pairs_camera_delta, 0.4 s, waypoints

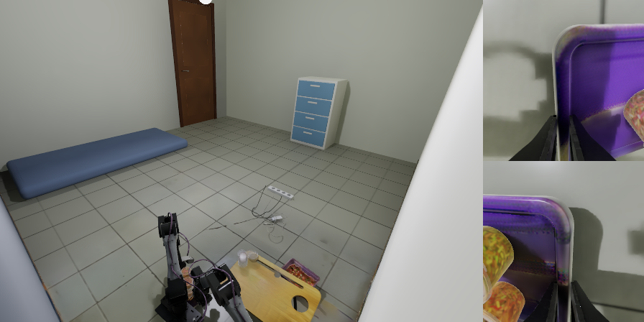R -223 762 1216, -22 78 59, 65 57 -51, 10. L -370 694 1352, 17 96 21, 66 5 -75, 10. Camera 1061, 0 -90 -44

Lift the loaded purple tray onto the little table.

R: position x=-1 y=-101 z=-38 rotation rx=+0.9 ry=+0.1 rz=+0.6 grip=-10 | L: position x=-3 y=-92 z=-38 rotation rx=+0.8 ry=+0.1 rz=+0.3 grip=-10
